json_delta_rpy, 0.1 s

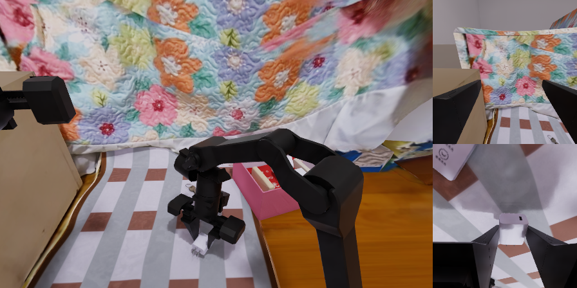R 235 3 49, -21 12 -97, -52 -86 0, 32. L 246 271 445, 100 9 4, 9 -100 -1, 86. Camera -121 -22 569, 84 -2 -55, -3 -100 0

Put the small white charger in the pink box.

{"right": {"position": {"x": 6.8, "y": -1.8, "z": 4.2}, "rotation": {"roll": 0.1, "pitch": -0.7, "yaw": 0.4}, "grip": 0.00}}
